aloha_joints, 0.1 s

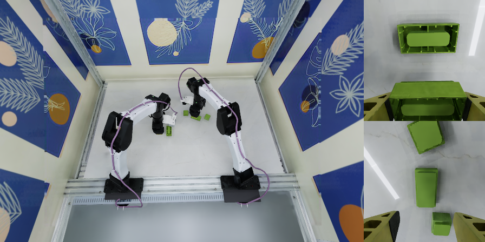R joints 26 137 125 -78 0 -39, 421 -103 66, -1 1 -100, 90 -44 -1, 54. L joints -30 114 86 -63 0 61, 322 125 64, 0 1 -100, -100 1 1, 63. Camera -167 -5 965, 51 0 -86, -2 -100 -1
[-0.520, 1.983, 1.500, -1.093, -0.003, 1.070, 0.68, 0.457, 2.397, 2.188, -1.358, -0.006, -0.674, 0.58]

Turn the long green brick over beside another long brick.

[-0.520, 1.983, 1.500, -1.093, -0.003, 1.070, 0.23, 0.461, 2.402, 2.182, -1.358, -0.002, -0.677, 0.58]
